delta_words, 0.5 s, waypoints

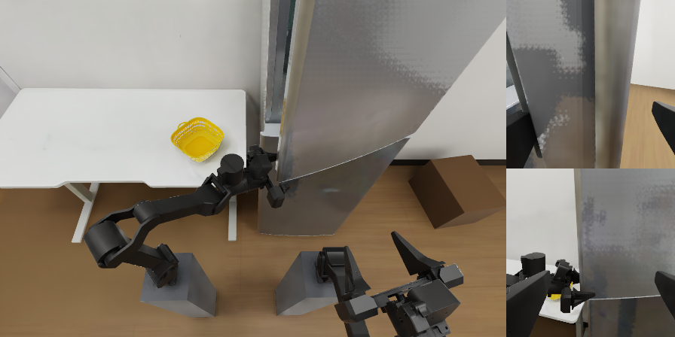R 210 423 124, -28 0 96, 96 -1 28, 86. L 117 626 404, 92 8 38, 38 1 -92, 86. Camera 964, 2 84 54, 100 -3 0

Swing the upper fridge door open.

R right 0 tipaway 0 L right 10 near 29 cw 1
